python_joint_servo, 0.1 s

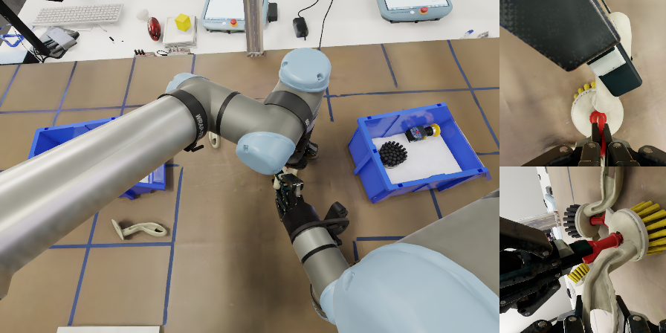R joints 114 -50 142 -253 -95 108, 451 -53 112, 89 29 -34, -39 16 -91, 30. L joints -121 -121 -86 -63 91 -192, 510 -84 101, 0 0 -100, 32 95 0, 5. Camera 227 -10 687, 41 4 -91, -2 -100 -6
right.servo_j([1.983, -0.880, 2.482, -4.408, -1.659, 1.878])
right.gripper.move(0.030)
left.servo_j([-2.106, -2.114, -1.496, -1.104, 1.584, -3.355])
left.gripper.move(0.005)

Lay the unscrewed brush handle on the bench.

right.servo_j([1.981, -0.877, 2.484, -4.401, -1.658, 1.878])
right.gripper.move(0.000)
left.servo_j([-2.105, -2.110, -1.496, -1.107, 1.584, -3.939])
left.gripper.move(0.000)
